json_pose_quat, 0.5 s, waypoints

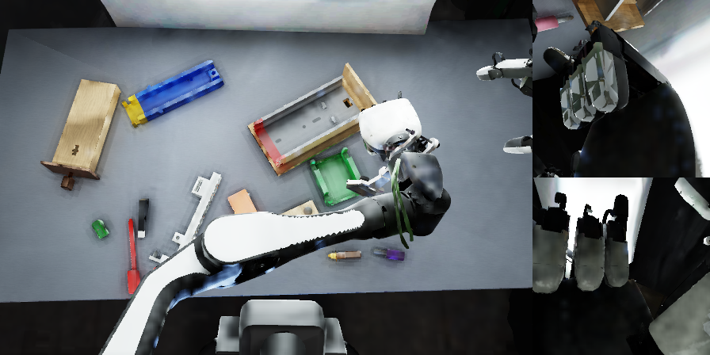R 475 -358 205, -8 80 -60, -89 -33 -31, 100, tips 33 135 69, 34 8 81, 25 72 4, 39 72 -9, 54 69 -26. L 461 -239 83, 25 -74 -62, 94 33 -1, 38, tips 29 -101 70, 31 -40 71, 17 -69 6, 32 -69 -7, 46 -70 -20. Camera 155 8 867, 29 2 -96, 0 -100 -2
{"right": {"position": [0.475, -0.358, 0.205], "rotation": [0.361, -0.770, 0.453, 0.267], "gripper": 0.100, "thumb": [0.033, 0.135, 0.069], "index": [0.034, 0.008, 0.081], "middle": [0.025, 0.072, 0.004], "ring": [0.039, 0.072, -0.009], "little": [0.054, 0.069, -0.026]}, "left": {"position": [0.461, -0.239, 0.083], "rotation": [0.351, 0.518, 0.736, -0.257], "gripper": 0.038, "thumb": [0.029, -0.101, 0.070], "index": [0.031, -0.040, 0.071], "middle": [0.017, -0.069, 0.006], "ring": [0.032, -0.069, -0.007], "little": [0.046, -0.070, -0.020]}}

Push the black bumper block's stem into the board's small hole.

{"left": {"position": [0.465, -0.234, 0.081], "rotation": [0.351, 0.516, 0.742, -0.245], "gripper": 0.044, "thumb": [0.029, -0.100, 0.070], "index": [0.031, -0.041, 0.071]}}
